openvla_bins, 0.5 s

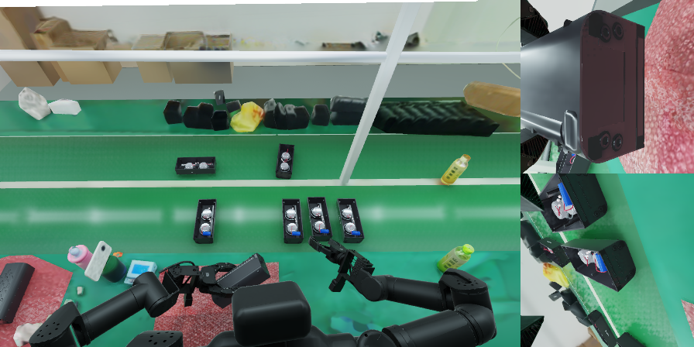R 237 273 1186, -43 -30 85, -84 -22 -50, 108. L -73 398 1050, 89 15 42, -29 -53 80, 89. Camera 1244, -1 -64 -77

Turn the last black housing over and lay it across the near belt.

92 140 108 139 103 141 254 126 116 125 113 138 102 114
